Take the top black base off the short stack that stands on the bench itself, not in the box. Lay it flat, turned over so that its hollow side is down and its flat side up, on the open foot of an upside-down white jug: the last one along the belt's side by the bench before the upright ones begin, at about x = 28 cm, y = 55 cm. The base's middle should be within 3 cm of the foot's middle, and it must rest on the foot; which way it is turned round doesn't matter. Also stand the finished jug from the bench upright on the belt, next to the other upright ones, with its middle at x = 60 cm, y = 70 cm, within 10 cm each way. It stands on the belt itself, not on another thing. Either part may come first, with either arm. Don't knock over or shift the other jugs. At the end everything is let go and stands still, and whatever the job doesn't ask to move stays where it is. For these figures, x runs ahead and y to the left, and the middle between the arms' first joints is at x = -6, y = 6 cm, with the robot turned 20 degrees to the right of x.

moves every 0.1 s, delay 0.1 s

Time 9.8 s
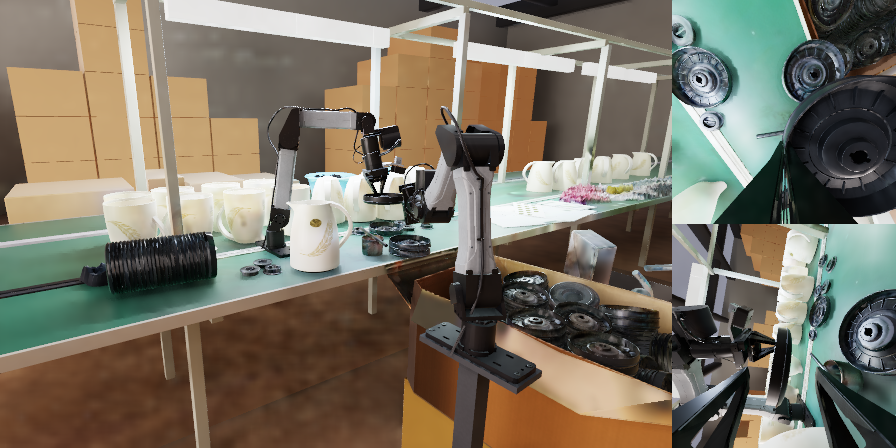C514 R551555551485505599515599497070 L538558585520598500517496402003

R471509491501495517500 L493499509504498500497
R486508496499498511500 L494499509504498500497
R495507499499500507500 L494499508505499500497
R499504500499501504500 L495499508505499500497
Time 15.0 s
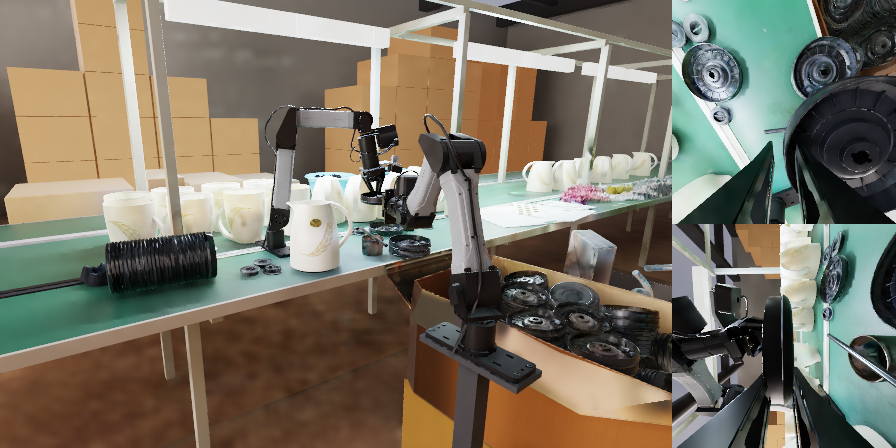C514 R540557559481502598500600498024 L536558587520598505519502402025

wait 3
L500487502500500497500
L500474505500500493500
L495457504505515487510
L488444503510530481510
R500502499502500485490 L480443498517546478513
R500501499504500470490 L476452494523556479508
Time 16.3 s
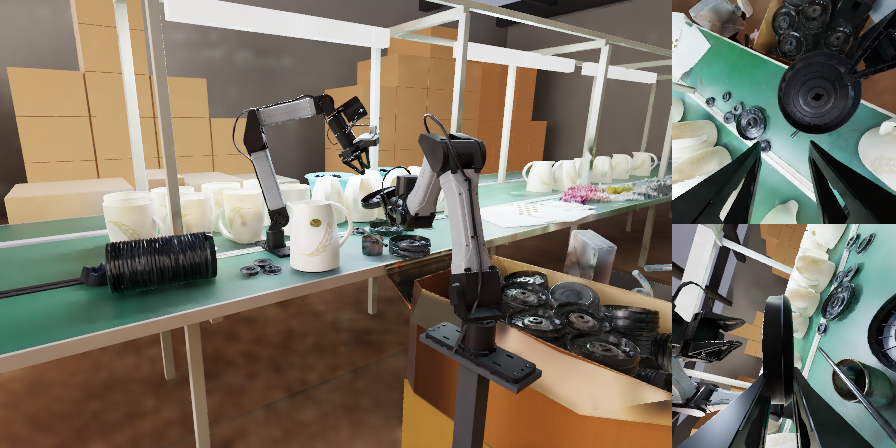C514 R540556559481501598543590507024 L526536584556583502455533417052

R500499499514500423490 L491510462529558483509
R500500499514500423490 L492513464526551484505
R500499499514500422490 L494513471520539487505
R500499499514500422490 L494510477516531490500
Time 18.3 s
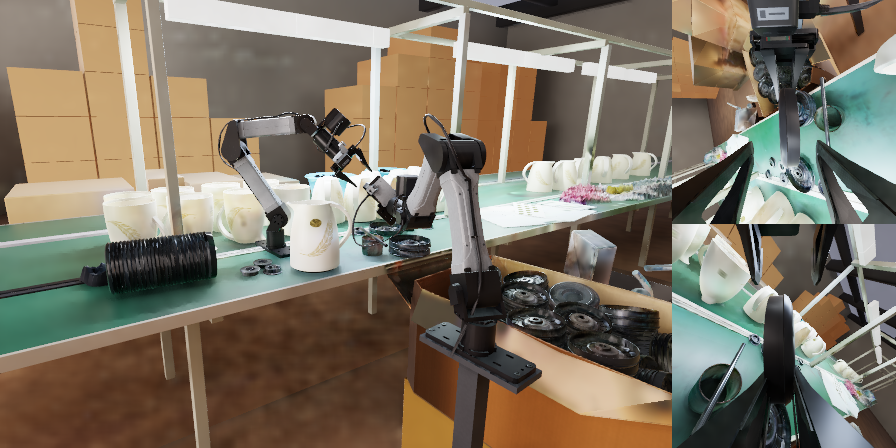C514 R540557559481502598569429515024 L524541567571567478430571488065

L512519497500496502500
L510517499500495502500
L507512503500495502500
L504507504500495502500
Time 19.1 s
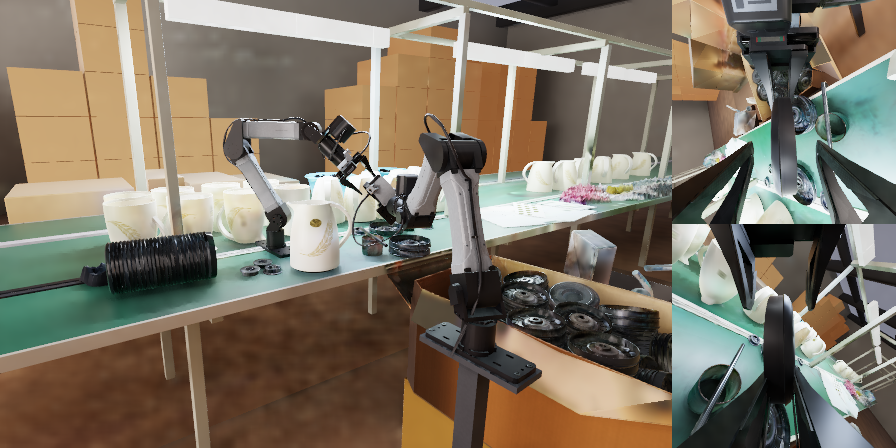C514 R540556559481502598569429515024 L528546564571567478430570488065

L502502504500497501500
L501501503
L501500503
hold
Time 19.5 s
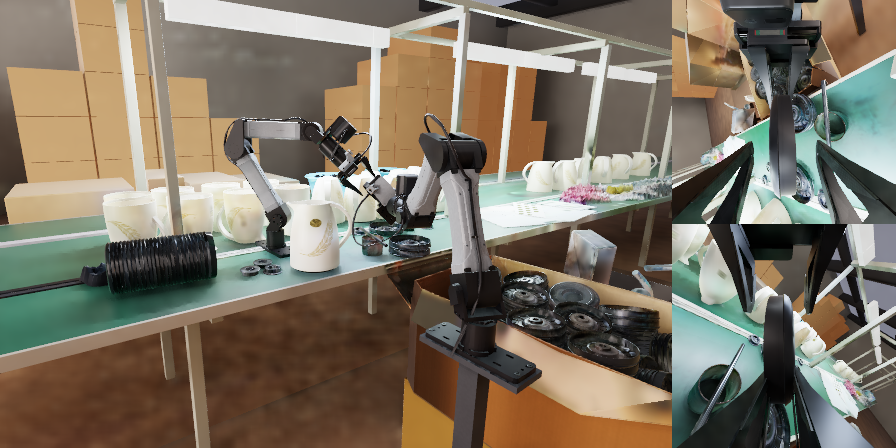C514 R540556559481502598569429515024 L529547565571568479430570486065

hold
hold
L500500500500500500460
L500500500500500500460
L500500500500500500465
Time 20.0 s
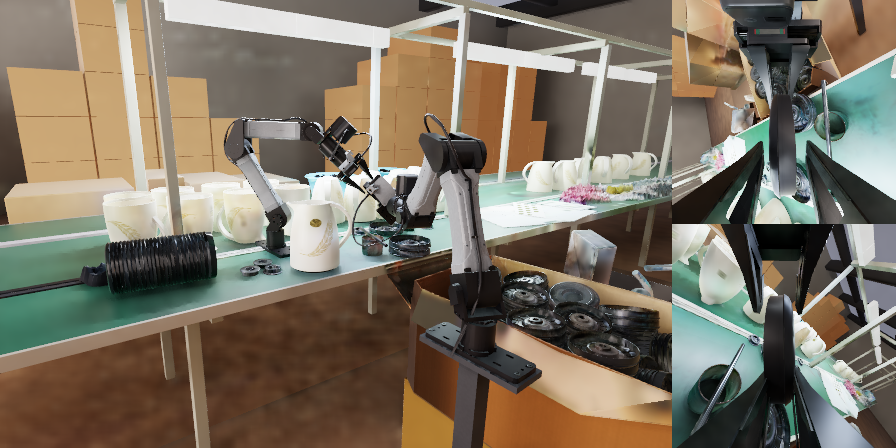C514 R540556559481502598569429515024 L529547565571568480430570486026

L500500500500500500483
L499500500500500500485
L499500500500500500486
L499500500500500500486
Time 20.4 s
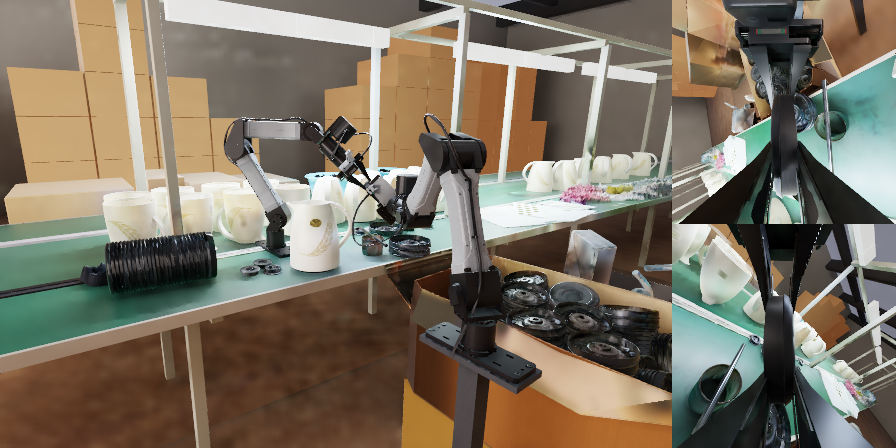C514 R540557559481502598569429515024 L529547565571567480430570486024

hold
hold
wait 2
R501501500500500501530
R501501500500500501530
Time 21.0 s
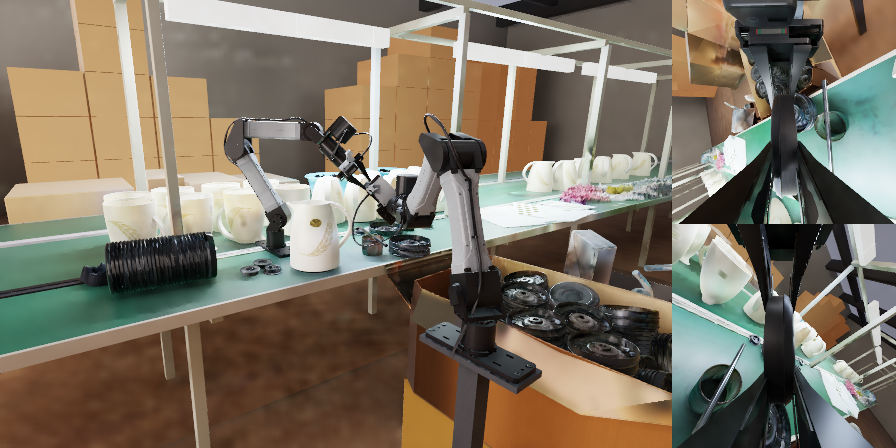C514 R540557559481502598569429515033 L529547565571567480430570486024

R501501500500500500519
hold
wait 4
R501501493 L496489511501499500490
R502501485 L491478522
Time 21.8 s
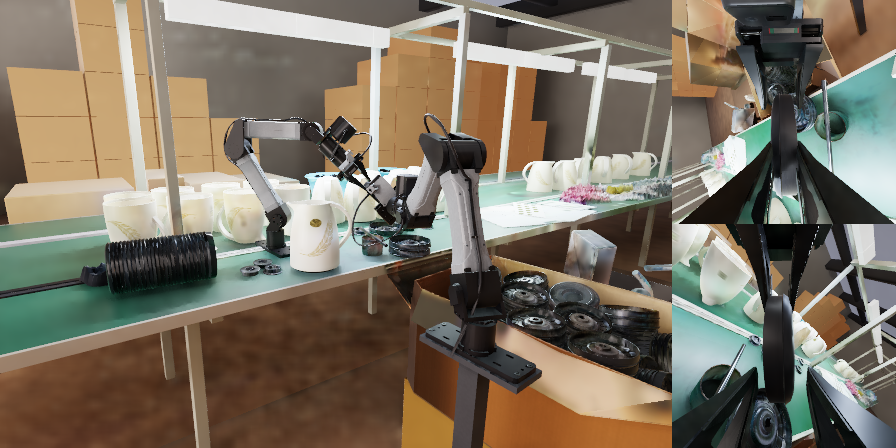C514 R540557558481502598569430515052 L528547566570568480429569486024

R505499474 L489476541508486496490
R508495468 L490473552515476490490
R514495463 L483482562520466488490
R520497461 L478494572522458490490
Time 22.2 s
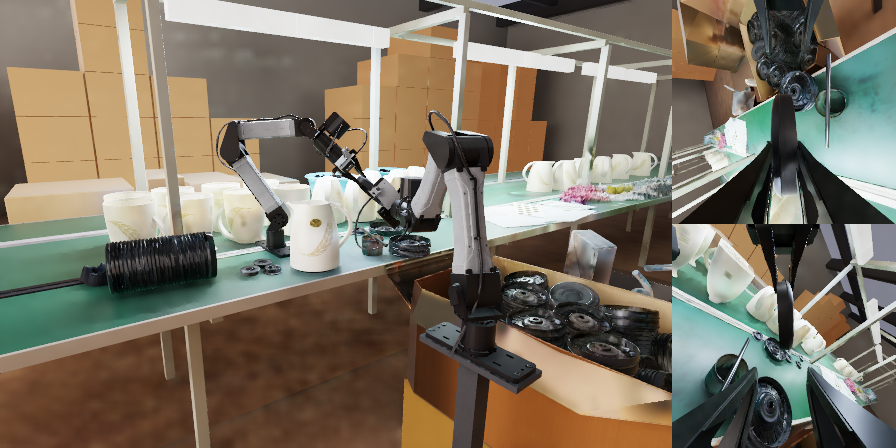C514 R542557547481502598569430515052 L522542579575566501436574480024

R528500460 L471499575521453490490
R532500460 L466496575521450489490
R527500464 L457491573520448487490
R521500469500496500500 L450488569519448485490
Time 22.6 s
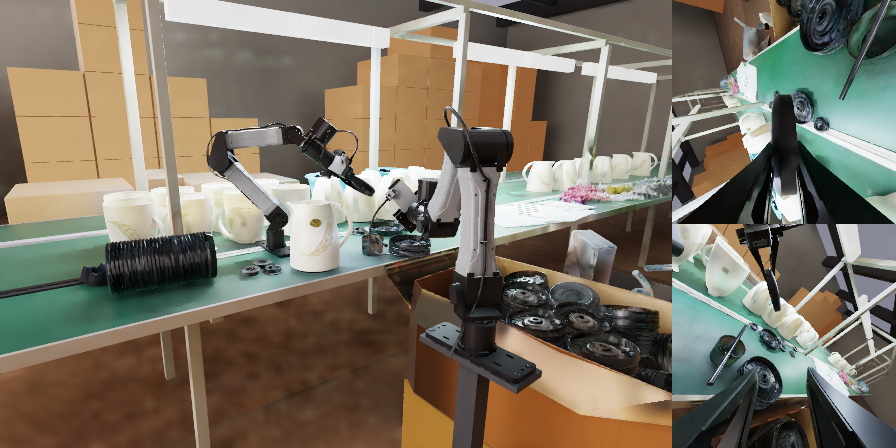C514 R554556534484501599570430512052 L512543601569554548455584471024

R513501478500496500500 L441487562518448484490
R508502483499496500500 L434486557517447484490
R502502491499496500500 L426487552515446485490
R499502496499496500500 L420490546514446486490
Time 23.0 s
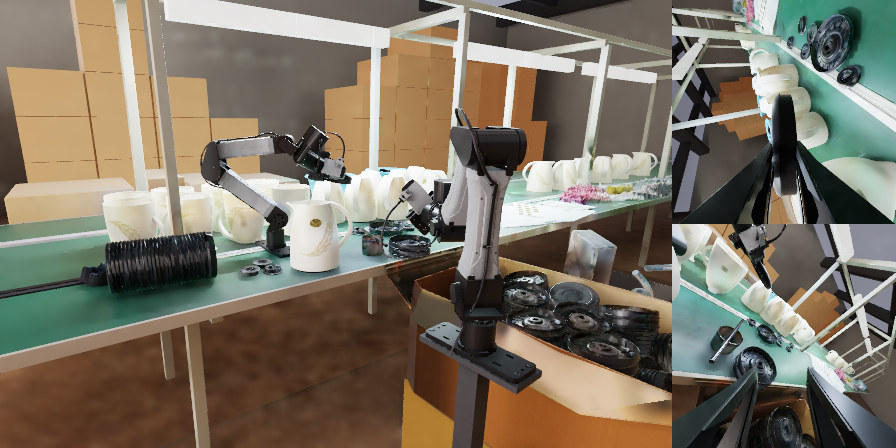C514 R559555527483500599570430512052 L493542618542535584481594470024

R497505499498497500500 L425489536513452486490
R497506500498497500500 L433487526512458486490
R498506500498498500500 L449487516510469488490
R498505500 L462488510509476490490
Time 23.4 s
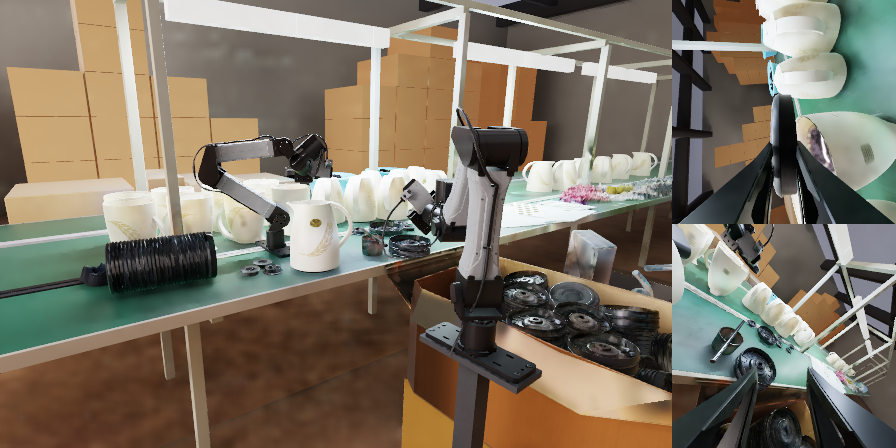C514 R559555527482500598570430513052 L472541627503525597501597475024

R499505500 L478489505508486492490
R499504501 L489490503506491494490
R500503501 L494491502505495497490
R500503501 L496493502504496499490
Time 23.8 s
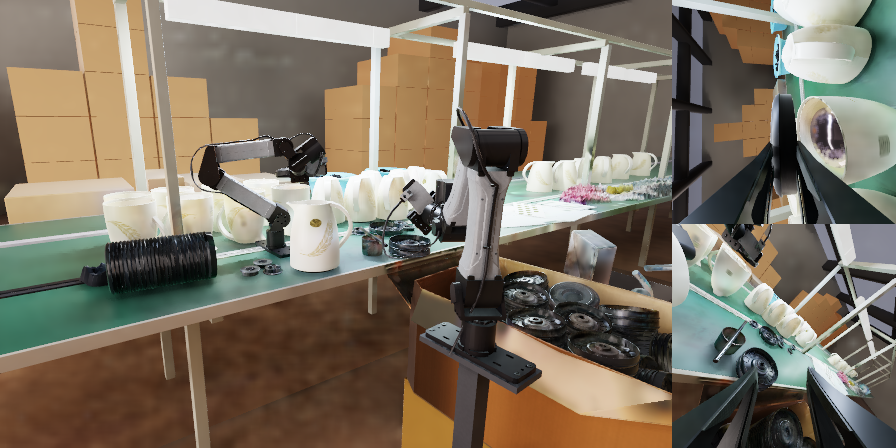C514 R558555527481501598570430514052 L467540628495522597510597479024

R500503501 L496493501503497500490
R500503501 L497494501503497500490
R500503501 L498494501503497500490
R500503501 L499495501
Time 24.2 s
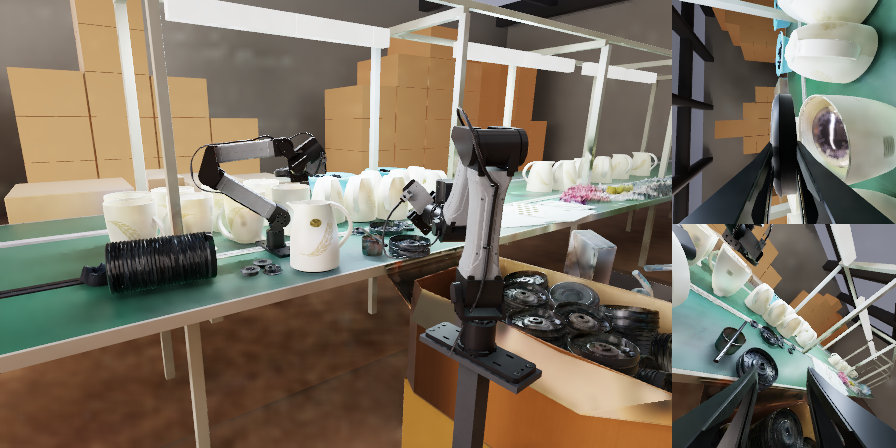C514 R558555527481501598570430514052 L466539628493520598511598481024

R500502501 L500496501
R500501500 L500497500
L500498500
L501498500
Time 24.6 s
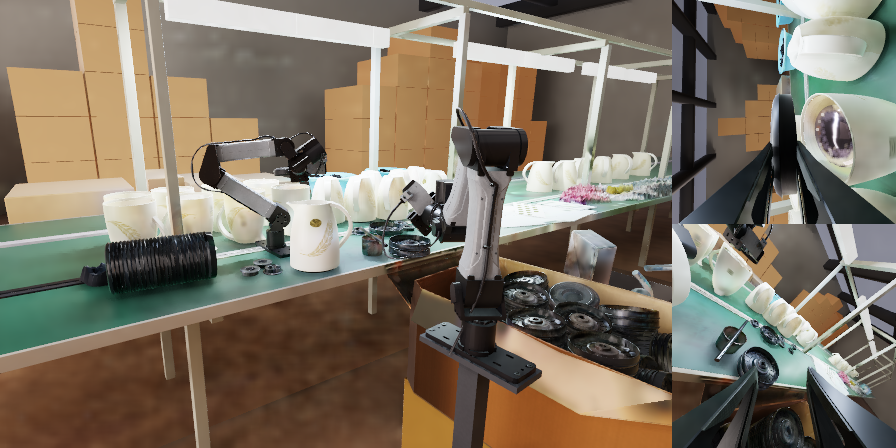C514 R558556527481501598570430515052 L466539628491518598510598482024

L501498500
L501498500
hold
hold
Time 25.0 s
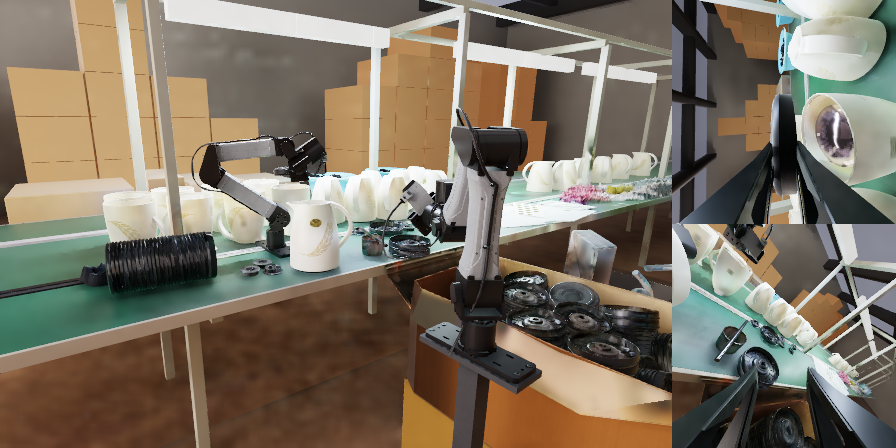C514 R558556527481501598570430515052 L466539628491518598510598482024

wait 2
L500507502498498499490
L499514505497496499490
L499521506497495498490
L499529506496496500490
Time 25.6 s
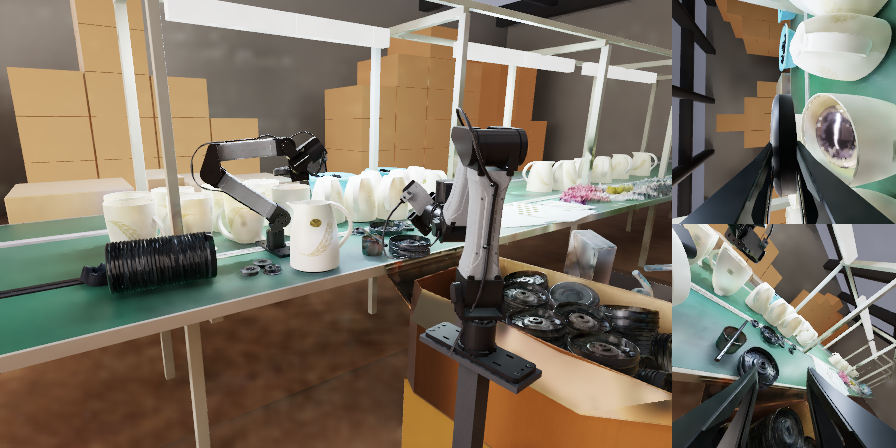C514 R558556527481501598570430515052 L465539630487518597516597484024

L499533504495499504490
L499531502495500505490
L499527500496502505490
L499523500497502504490
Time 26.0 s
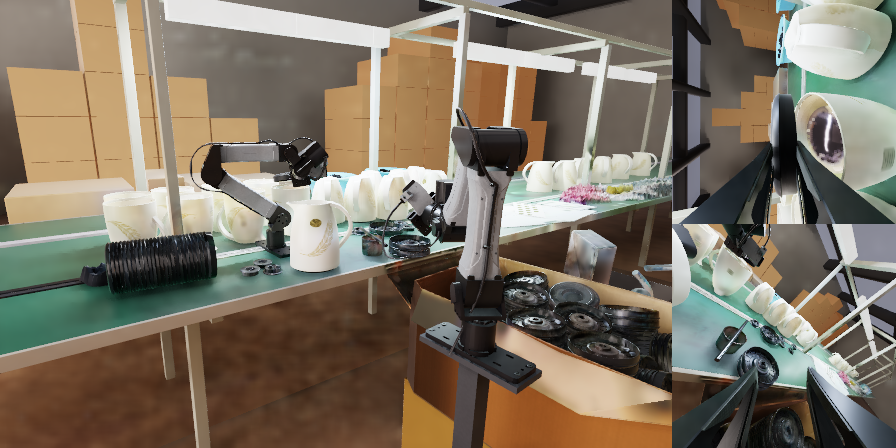C514 R558556527481501598570430515052 L465545631485520597516597482024

L498519500497501503490
L498518500497501504490
L499515500497501503490
L500514499497502503490
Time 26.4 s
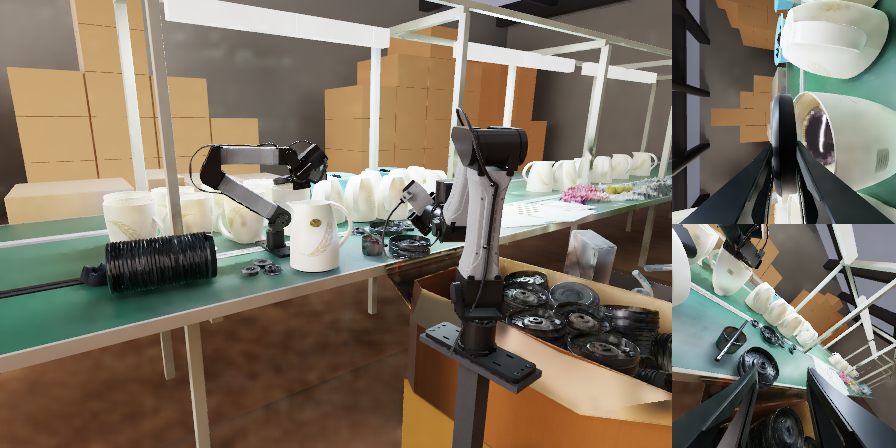C514 R558556527481501598570430515052 L465547631484520597516597482024

L500513499498502503490
L500513499498502503490
L499513499498502503490
L500509499498501503490
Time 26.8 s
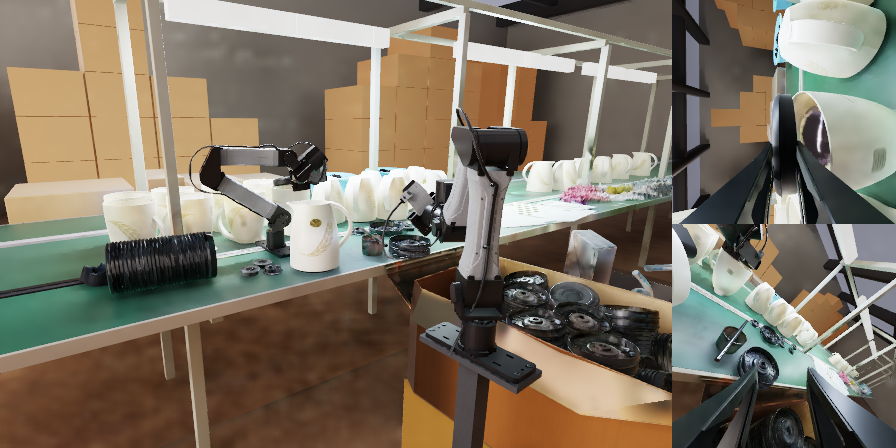C514 R558556527481502598570430515052 L465549631485521597514597481024

L500505500
L500503500
L500503500
hold
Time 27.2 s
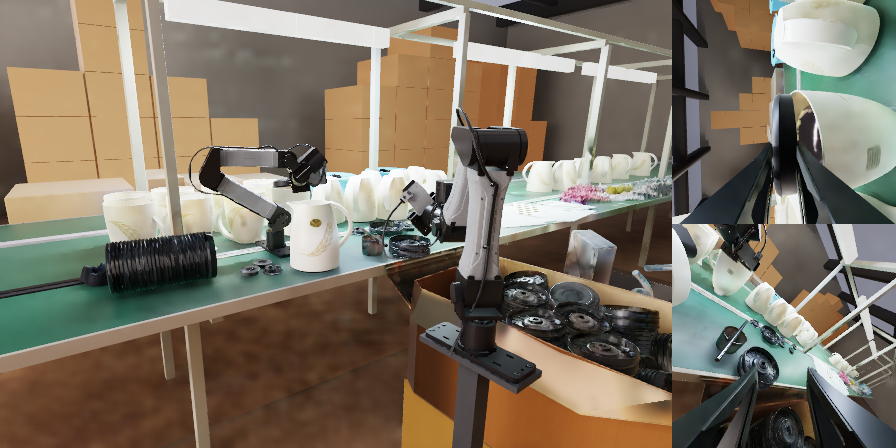C514 R558556527481502598570430515052 L465550631485522596514597480024

hold
hold
L500500500500500500514
L500498500500500500508
L500497500500500500505
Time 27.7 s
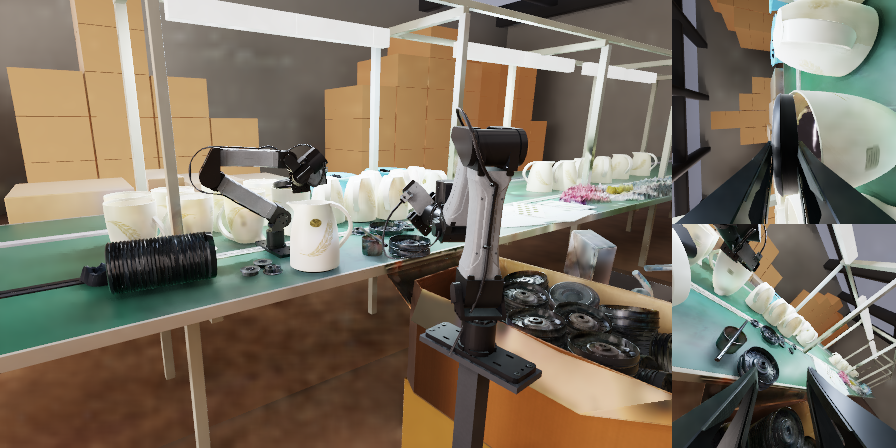C514 R558556527481502598570430515052 L465550631485522596513597480030

L500496500
L511496500500506500500
L523495499500512499500
L530495497500516501500
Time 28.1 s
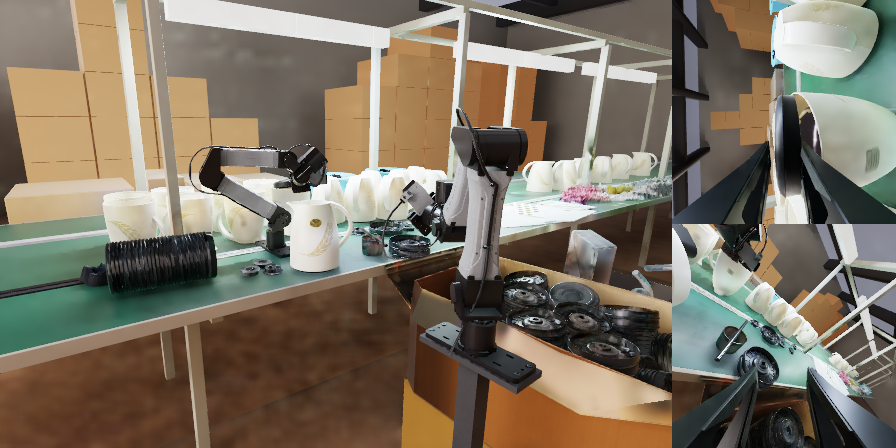C514 R558556527481502598570430515052 L467549631488521597516597481032

L532498495499519504500
L526497495499516504500
L520495495499514504500
L513496496499509503500
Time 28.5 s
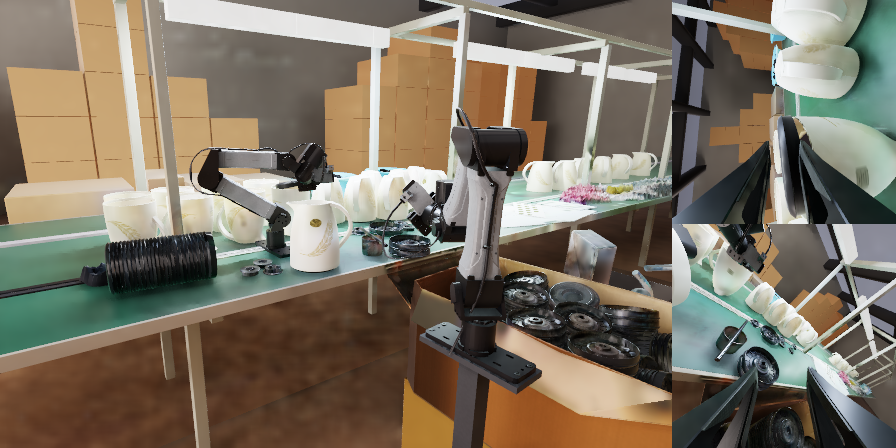C514 R558556527481502598570430515052 L475548631503521598510597479032

L508497497499506501500
L506497498499504500500
L505496498500504499500
L505496498500503499500
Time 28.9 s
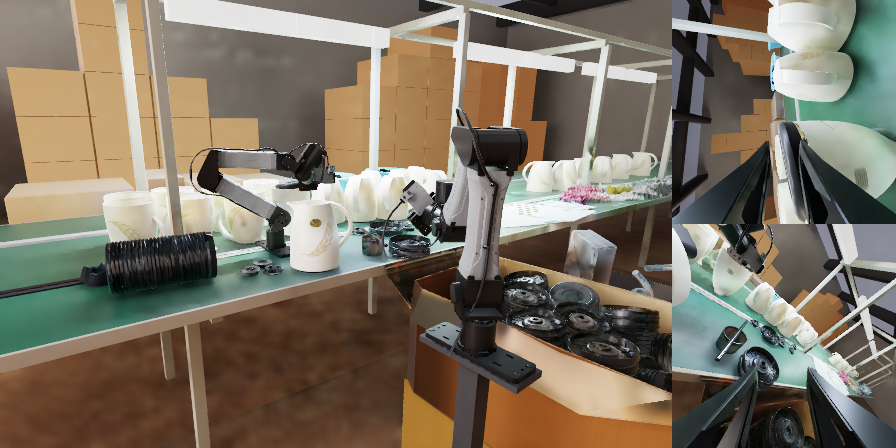C514 R558556527481502598570430515052 L476548630505522597508597478032

L504496498500503498500
L503496498500502498500
L502496499
L501496500
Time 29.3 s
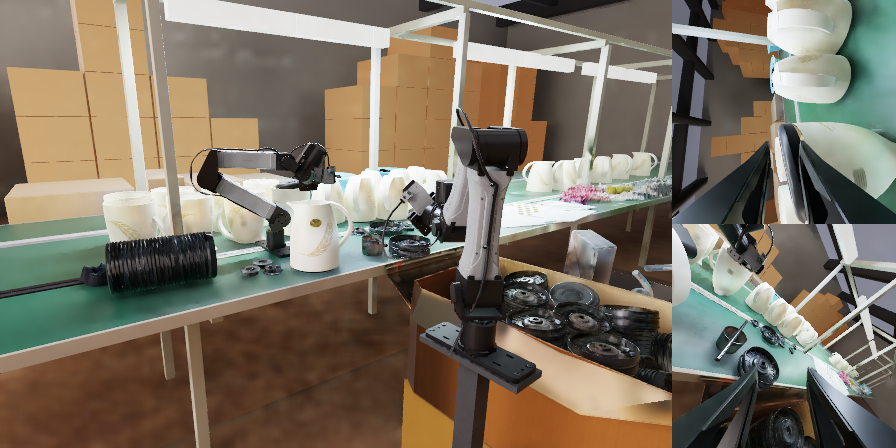C514 R558556527481502598570430515052 L477548630507522597507597477032

L500496500
L500496500
L500496500
L500496500
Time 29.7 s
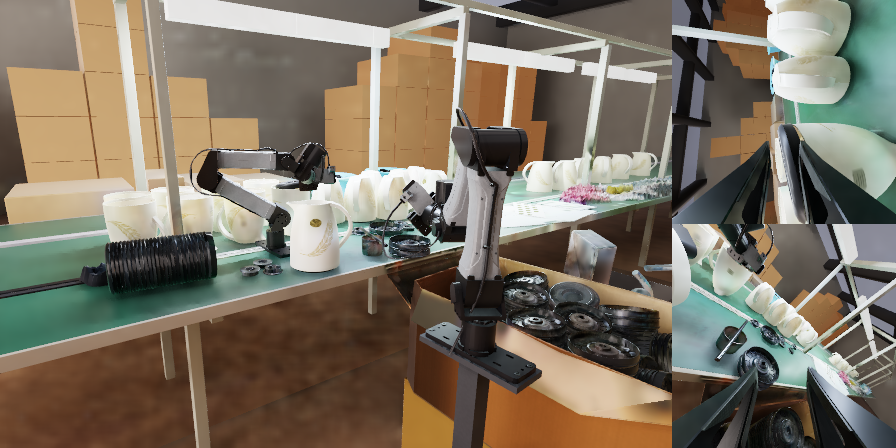C514 R558556527481502598570430515052 L477548630507522597507597477032

L500497500
L500498500
hold
hold
hold
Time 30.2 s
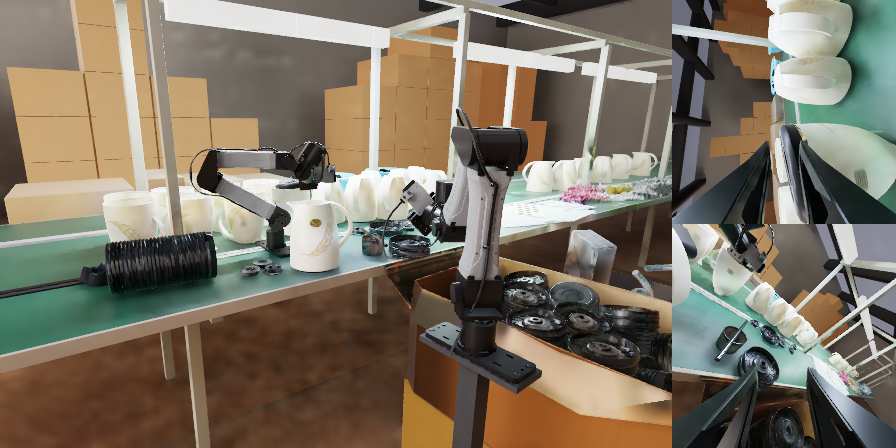C514 R558556527481502598570430515052 L478547630508522597508597477032

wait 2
L501501509500496500500
L503502519500492500500
L504506524499490502500
L504511523498492506500
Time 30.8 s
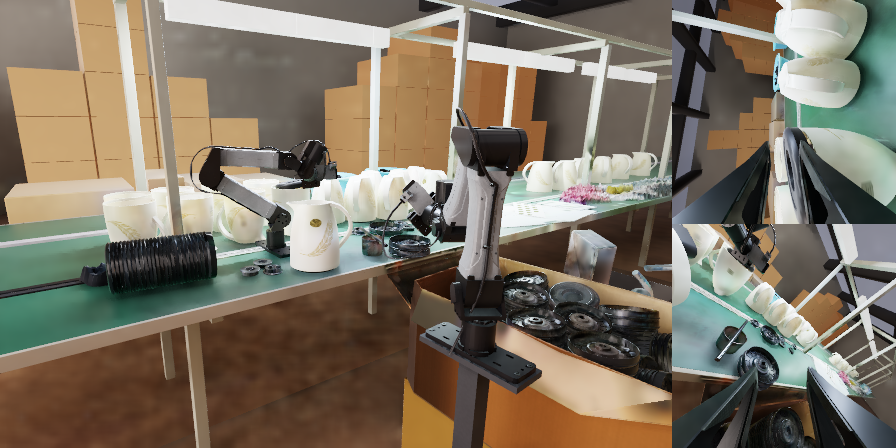C514 R558556527481502598570430515052 L479546634501520598515597480032

L501511515498496506500
L497509508498499505500
L494508504498500504500
L493509504498501503500
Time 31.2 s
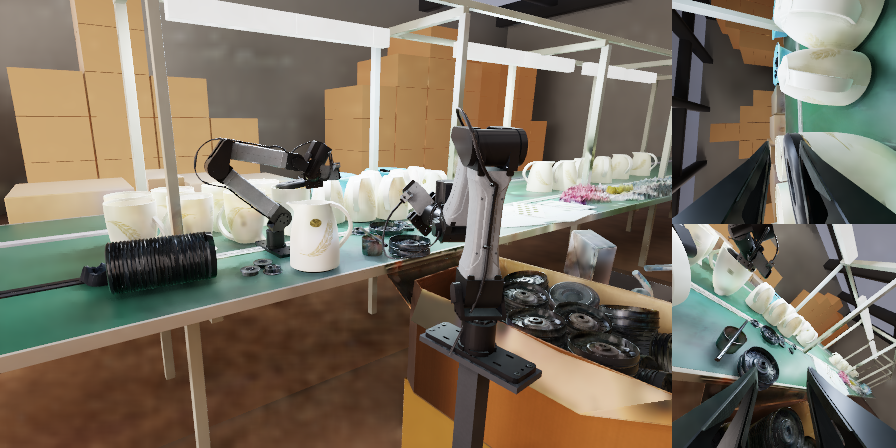C514 R558556527481502598570430515052 L479547638496521598514597480032

L493510503498501503500
L493513503498501504500
L494516502498501505500
L494517502498501506500
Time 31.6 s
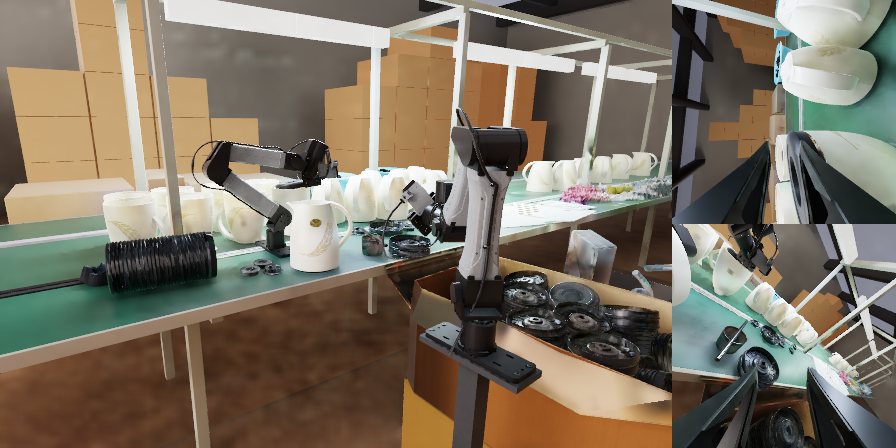C514 R558556527481502598570430515052 L477545639497520598516597481032

L496517501497501506500
L497516501497501505500
L497515501497501505500
L497515501498501505500
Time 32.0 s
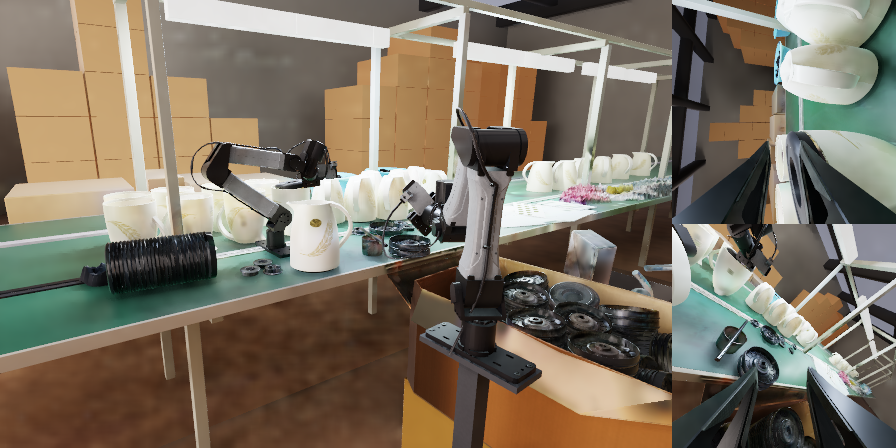C514 R558556527481502598570430515052 L476546639497520598515597480032

L497515500498501505500
L498512500498500504500
L499506500
L499504500
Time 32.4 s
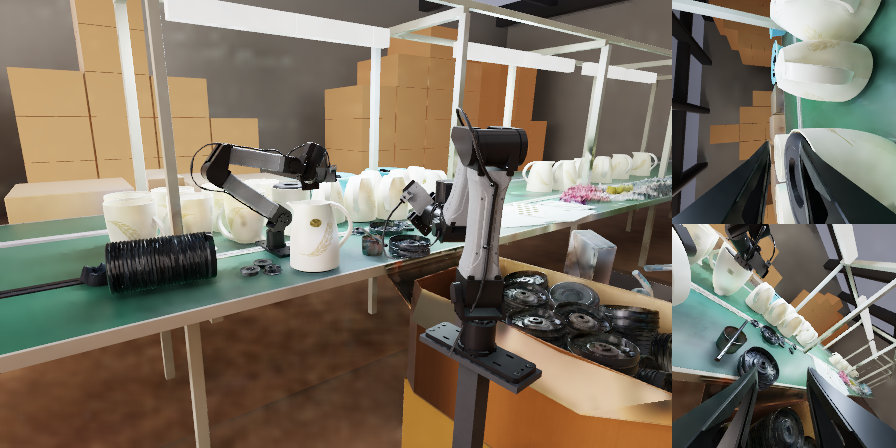C514 R558556527481502598570430515052 L476549639497522598512597479032

L499503500
L499503500
hold
hold
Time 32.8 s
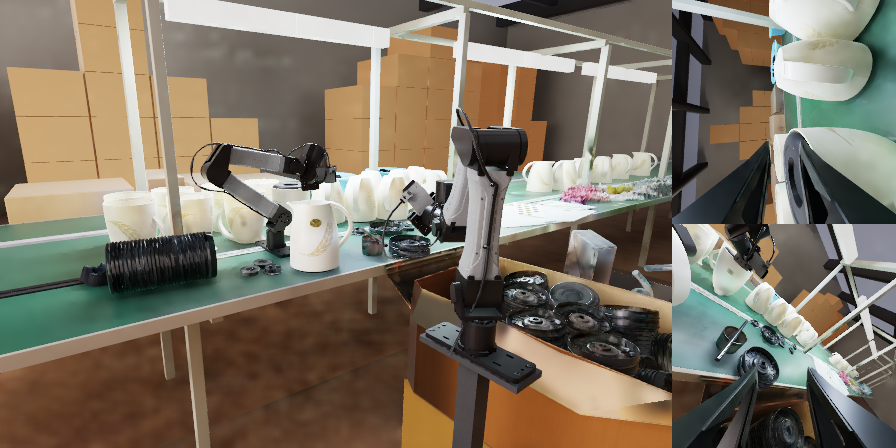C514 R558556527481502598570430515052 L476549639496522597511597478032

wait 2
L504499498
L508497496
L514491492501504499500
L519482488502507496500
L529476485499511490504
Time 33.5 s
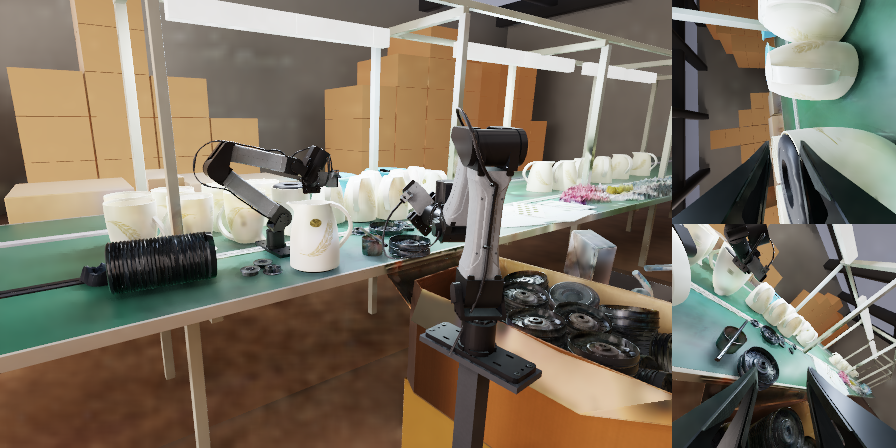C514 R558556527481502598570430515052 L479553637500525597504597475032

L538473484496513485500
L553474476488517479511
L564478467481522476509
L568480455474522473512
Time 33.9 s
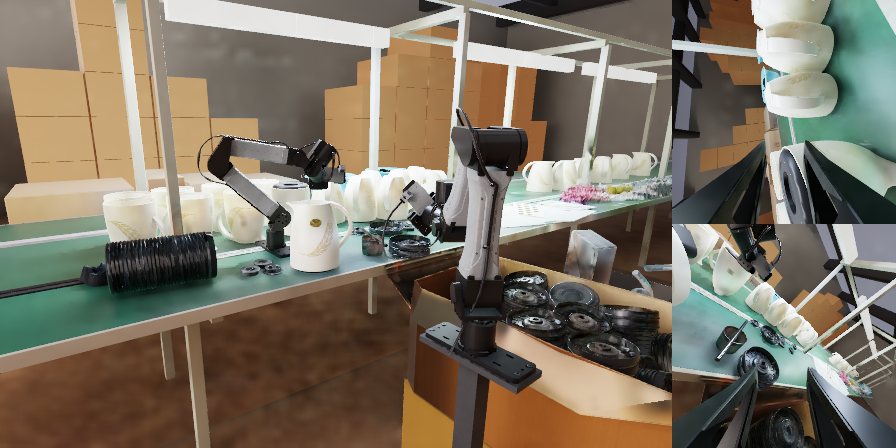C514 R558556527481502598570430515052 L490549631515533593505594466042

L567482447469521473508
L560484437465518475510
L554486431462516478506
L544488424460512483507
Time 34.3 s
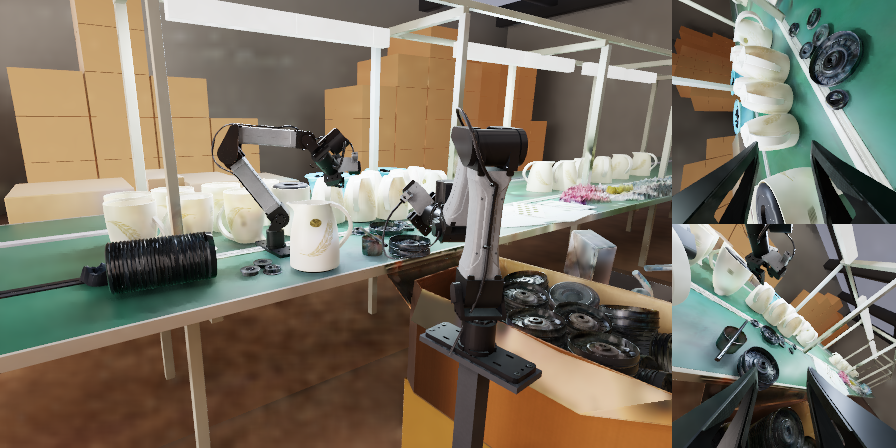C514 R558556527481502598570430515052 L511548612543558569505575434057

L536488420458509487505
L526489416457505491505
L518490414457502496500
L506491413458499501500
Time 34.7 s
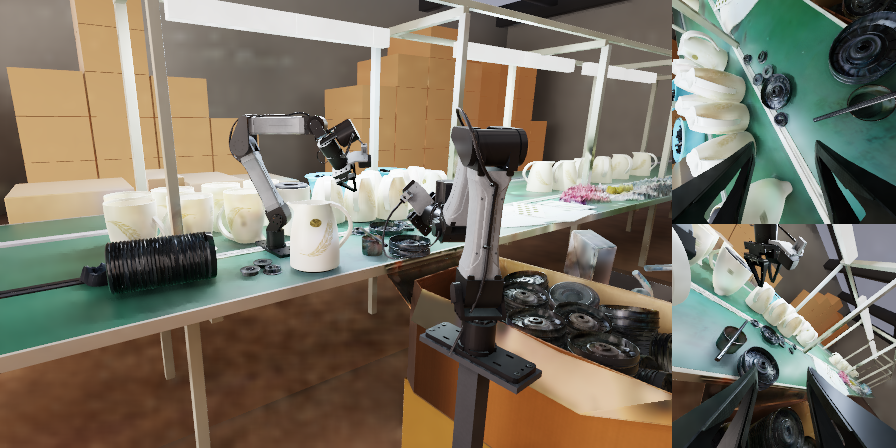C514 R558556527481502598570430515052 L518548591548576542499549413064

L499490413460497505500
L488489414462494510500
L481488415464492514500
L477487426469490515500
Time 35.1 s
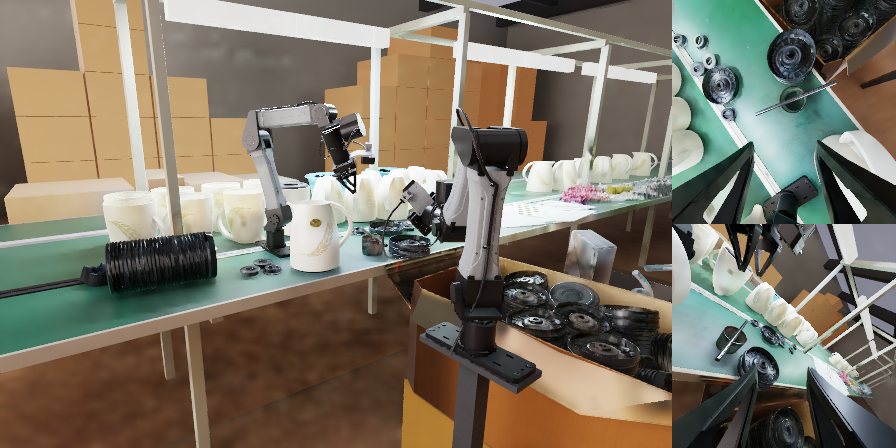C514 R558556527481502598570430515052 L515549566537592513496516401064

L477487436474490515500
L480487452480491512500
L484487462485493509500
L491488475490495504500
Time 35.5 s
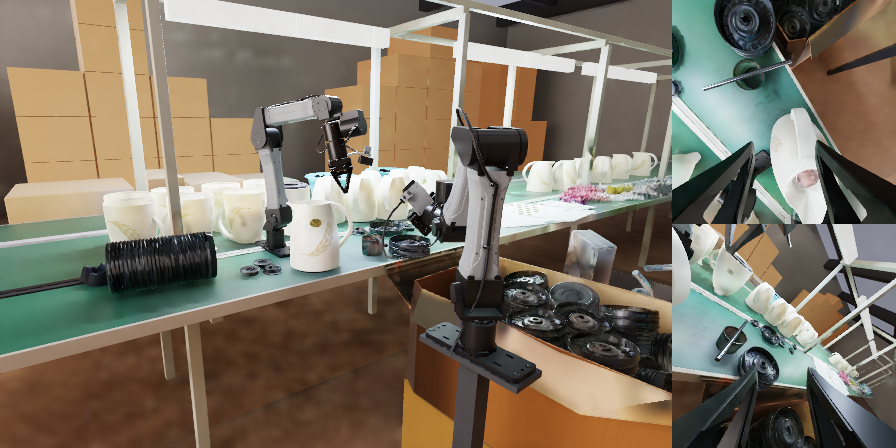C514 R558556527481502598570430515052 L508548548519598495503495400064

L497489483493497500500
L500491490495498499500
L501491492496500498500
L501491493497501498500
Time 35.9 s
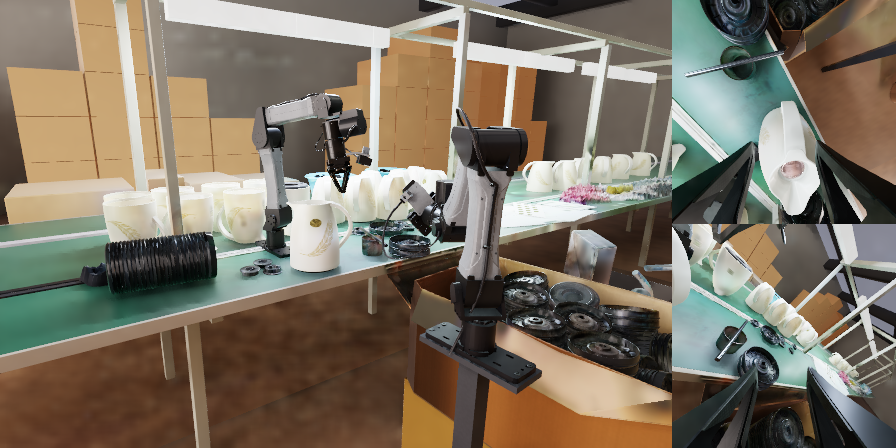C514 R558556527481502598570430515052 L506547545516598492508490401064

L502491494497501498500
L501493495498501498500
L501496497
L500498498
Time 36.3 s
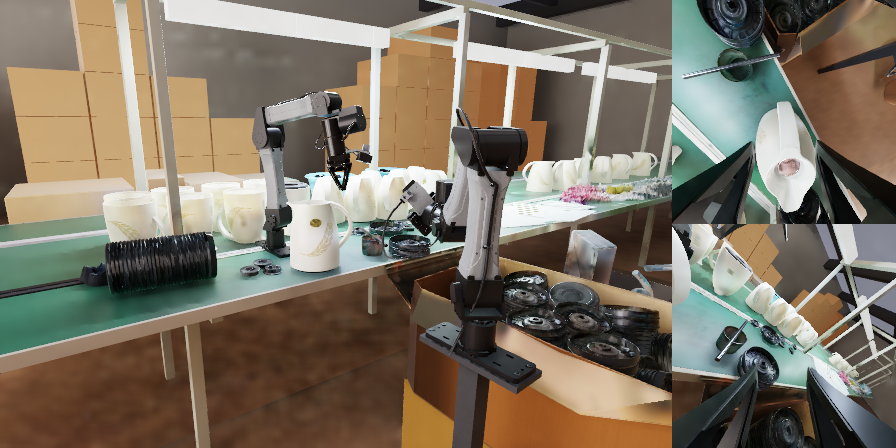C514 R558556527481502598570430515052 L506545544517598489508488401064

hold
hold
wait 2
L495508496503499505500
L490517492506499511500
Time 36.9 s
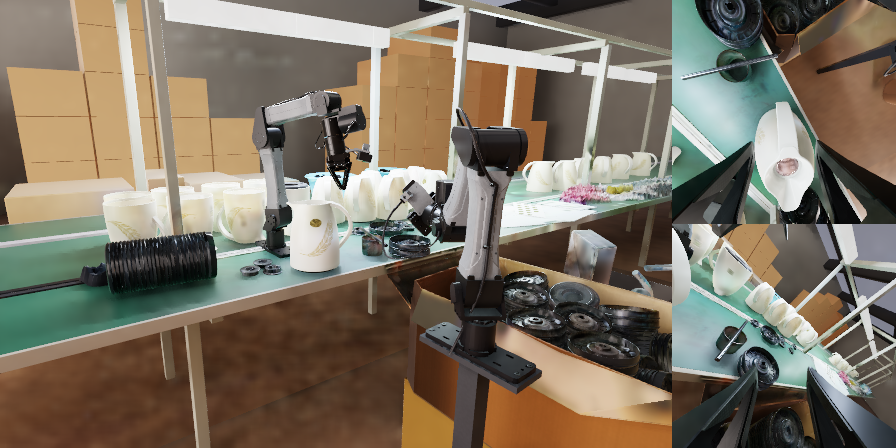C514 R558556527481502598570430515052 L506545543516598490507488401064

L490525490508498513500
L492529491508497512500
L494528496506497508500
L494531501505498507500
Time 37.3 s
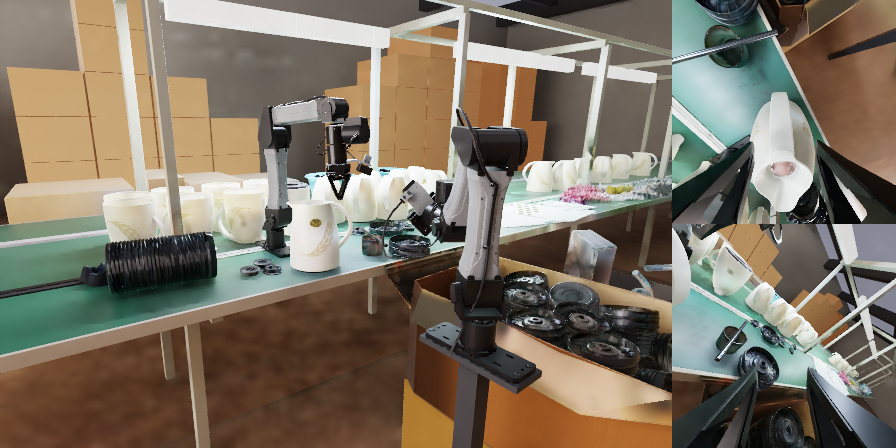C514 R558556527481502598570430515052 L504552540505600497508496400064

L495529504504499505500
L497525503503499504500
L497517503503499503500
L498512502502499502500
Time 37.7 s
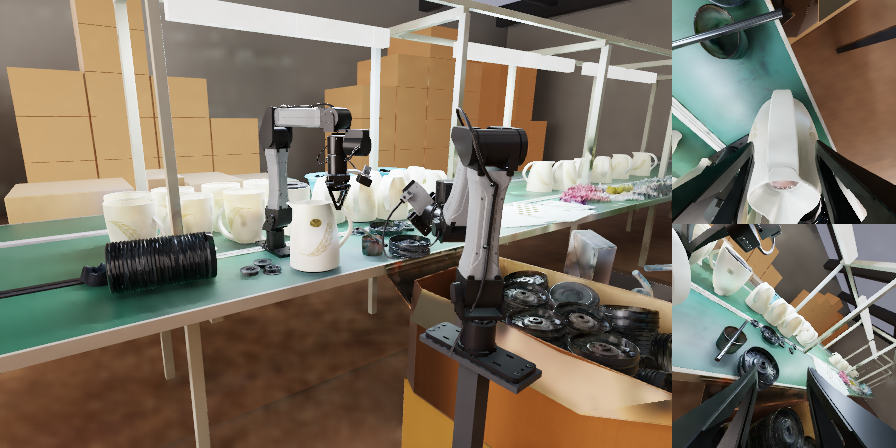C514 R558556527481502598570430515052 L502558540500600500510500400064

L498510502
L498509502
L498509502
L498508502
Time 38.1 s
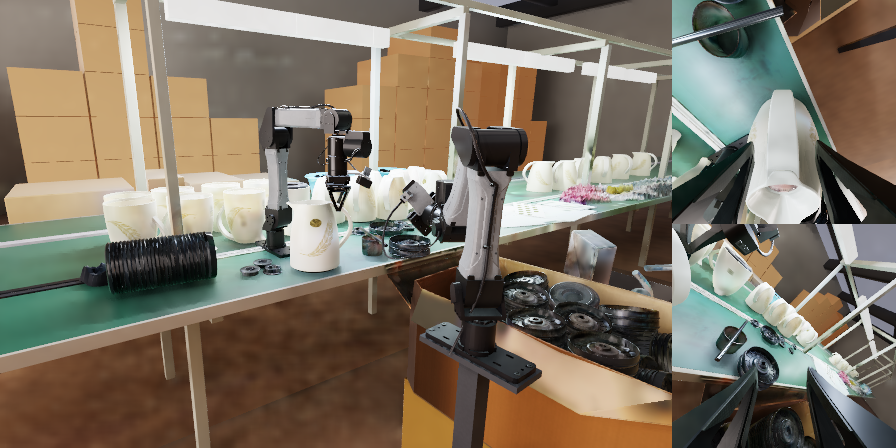C514 R558556527481502598570430515052 L502559540500600501510501401064

L498506502
L499504501
hold
hold
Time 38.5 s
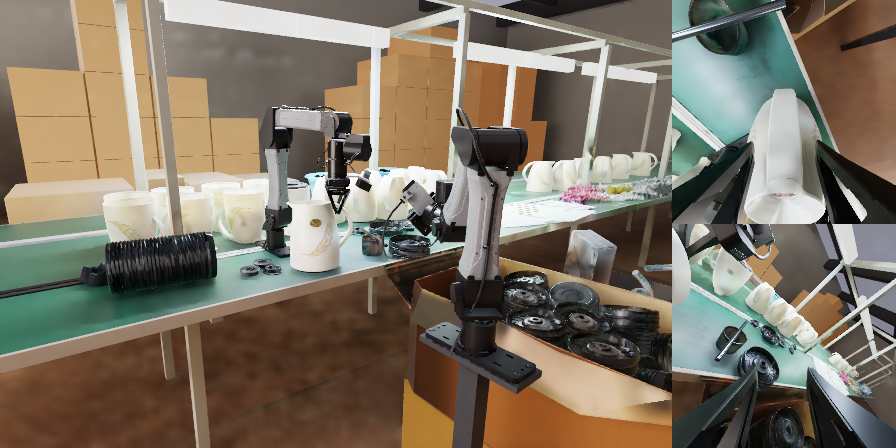C514 R558556527481502598570430515052 L502561540499600501510502401064

hold
hold
L500500500500500500460
L500499500500500500460
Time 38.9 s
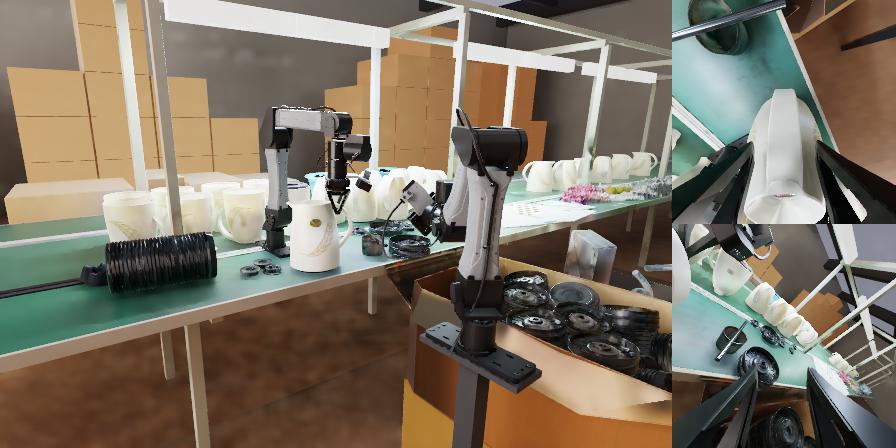C514 R558556527481502598570430515052 L502561540499600501510502401043

L500499500500500500469
L500499500500500500483
L500499500500500500483
L500499500500500500483
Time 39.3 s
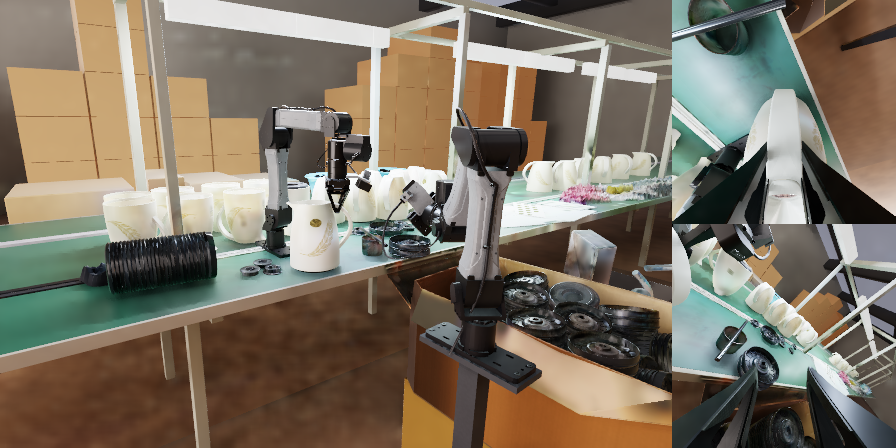C514 R558556527481502598570430515052 L502561540499600501510502401030

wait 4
L500492500
L500485500
L500483507499484499490
L500480513498469498490
L497483517498456497490
L494483521497449496490
